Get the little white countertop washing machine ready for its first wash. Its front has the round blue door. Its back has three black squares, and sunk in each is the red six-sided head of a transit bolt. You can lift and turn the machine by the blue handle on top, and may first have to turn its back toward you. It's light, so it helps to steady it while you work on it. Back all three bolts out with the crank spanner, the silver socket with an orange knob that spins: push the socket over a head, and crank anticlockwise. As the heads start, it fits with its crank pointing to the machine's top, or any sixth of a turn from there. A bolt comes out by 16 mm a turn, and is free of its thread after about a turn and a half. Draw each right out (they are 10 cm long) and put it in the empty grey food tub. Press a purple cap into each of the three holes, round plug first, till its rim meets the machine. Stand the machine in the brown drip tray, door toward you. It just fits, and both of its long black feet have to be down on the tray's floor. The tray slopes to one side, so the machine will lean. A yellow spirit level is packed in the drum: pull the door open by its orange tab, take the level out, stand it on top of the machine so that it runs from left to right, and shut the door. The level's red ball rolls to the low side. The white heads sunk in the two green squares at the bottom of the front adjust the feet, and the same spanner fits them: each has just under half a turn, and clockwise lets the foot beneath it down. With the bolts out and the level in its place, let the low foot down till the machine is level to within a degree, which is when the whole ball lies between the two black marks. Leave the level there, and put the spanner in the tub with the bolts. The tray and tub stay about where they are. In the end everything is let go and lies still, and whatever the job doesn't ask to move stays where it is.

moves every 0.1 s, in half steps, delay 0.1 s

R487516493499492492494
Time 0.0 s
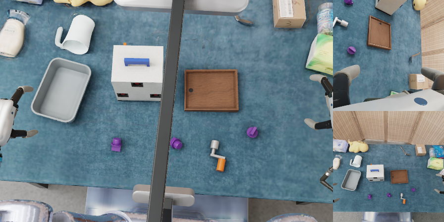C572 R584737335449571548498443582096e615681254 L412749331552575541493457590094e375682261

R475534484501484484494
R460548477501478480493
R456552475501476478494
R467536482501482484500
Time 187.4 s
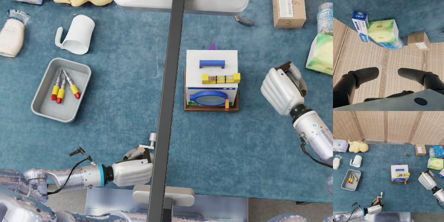C572 R577743353557556560421517560030e607664276 L480796313516572568597501476039e392715284

L491510491493494490500
L489512491495496490500
L491510491495496492500
L491510491495496492500
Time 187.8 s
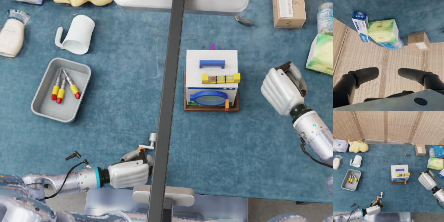C572 R577743353557556560421517560030e607664276 L478798312518573566598494480039e393718281

L493510490495496492500
L493510490496496494500
L495506492
L498502496
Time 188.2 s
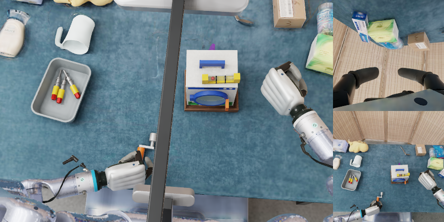C572 R577743353557556560421517560030e607664276 L476799311519574564598490483039e394720280

hold
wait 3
L502508504500498498500
L505512510
L505512514
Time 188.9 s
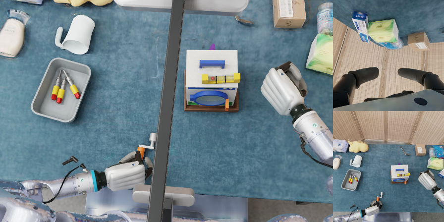C572 R577743353557556560421517560030e607664276 L476801311519574564598489484039e395721279

L507508514
L505508512
L505508512
L505508512
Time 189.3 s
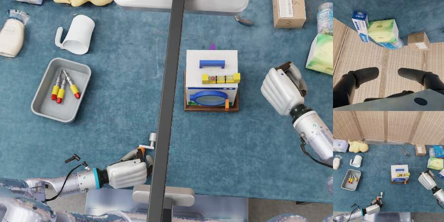C572 R577743353557556560421517560030e607664276 L477803313519574564598489483039e398723280

L505506510
L502504506500498498460
L502500504500498498460
L500500502500500500487
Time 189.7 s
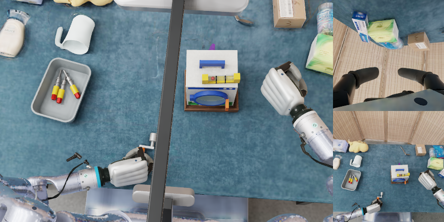C572 R577743353557556560421517560030e607664276 L478804314519574564598488484019e399724280

L500500502500500500486
L500500502500500500486
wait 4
L512478505500498506490
L525456510501496510490
L543466517501494516490
